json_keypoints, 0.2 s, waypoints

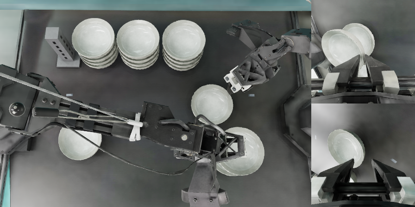R 78 -210 83, -19 34 -92, 46 -80 -39, 38. L -95 -143 121, 0 -40 -92, 1 92 -40, 9. Camera -162 -4 799, 26 1 -96, 1 -100 -1
{"right": {"points": [100.8, -251.0, 193.8, 64.6, -186.9, 94.7, 90.9, -233.0, 72.1]}, "left": {"points": [-94.2, -95.5, 230.8, -94.7, -129.8, 114.9, -94.9, -156.0, 126.2]}}

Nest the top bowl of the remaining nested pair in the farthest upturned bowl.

{"right": {"points": [95.5, -240.8, 168.0, 58.6, -177.3, 68.8, 84.9, -223.3, 46.3]}, "left": {"points": [-93.0, -94.1, 198.1, -93.9, -130.8, 83.4, -94.0, -149.3, 91.1]}}
